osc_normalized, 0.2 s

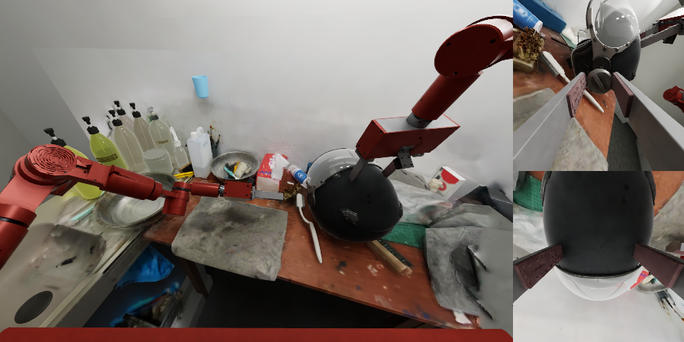R 480 -309 247, 26 2 -97, -16 99 -2, 94. L 509 -69 128, 2 -99 -16, -63 -14 76, 35. Base. Head 0 38. Camera 108 0 540, 79 0 -61, 0 -100 0

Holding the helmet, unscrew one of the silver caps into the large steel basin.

[0.000, 0.000, 0.000, 0.000, 0.000, 0.000, -1.00, 0.048, 0.278, 0.048, 0.240, -0.404, -0.133, 0.55, 0.000, 0.000, 0.000, 0.000, 0.000]
